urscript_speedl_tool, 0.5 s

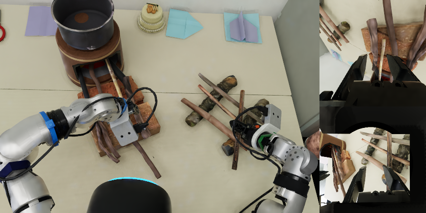R 279 734 318, -37 66 66, 82 56 -11, 41. L -33 723 337, 31 90 30, -87 39 -29, 44. Camera 847, 7 89 45, 100 -7 0

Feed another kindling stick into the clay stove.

speedl(in_tool([-0.006, 0.041, -0.005, -0.11, -0.01, 0.07]), a=5) # right
rq_move(120) # right
speedl(in_tool([0.191, -0.174, -0.004, 0.34, -0.13, 0.30]), a=5) # left
rq_move(109) # left
